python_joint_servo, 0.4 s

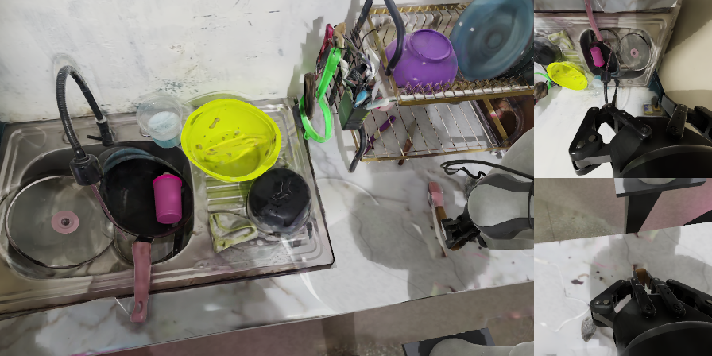R joints -16 -9 1 -169 -4 147 -5, 260 -457 61, -21 3 -98, 13 99 0, 21. L joints 1 -64 9 -161 2 127 5, 350 434 400, 49 -3 -87, 1 100 -3, 87. Camera 127 58 794, 43 -14 -89, -17 -98 7
right.servo_j([-0.279, -0.165, 0.015, -2.949, -0.072, 2.574, -0.095])
right.gripper.move(0.021)
left.servo_j([0.024, -1.111, 0.149, -2.813, 0.037, 2.217, 0.093])
left.gripper.move(0.087)

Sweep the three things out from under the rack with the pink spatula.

right.servo_j([-0.265, -0.351, -0.005, -2.970, -0.022, 2.382, -0.165])
right.gripper.move(0.000)
